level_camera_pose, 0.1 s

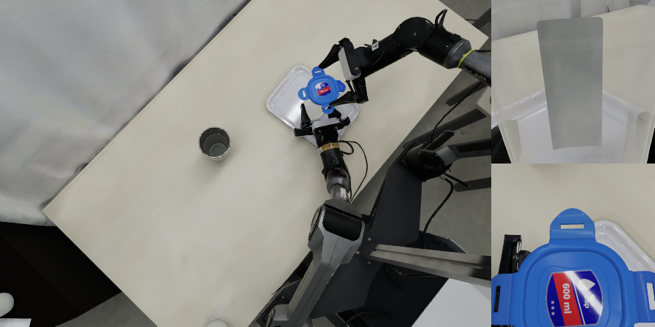R 211 758 344, -62 77 -15, -21 2 98, 99. L 203 899 336, -21 16 96, 98 1 22, 66. Camera 965, -1 98 18, 100 1 0
R553690336438577485479502598099 L551725334479516596598501522066

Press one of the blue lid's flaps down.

L551725334479516596598501522059
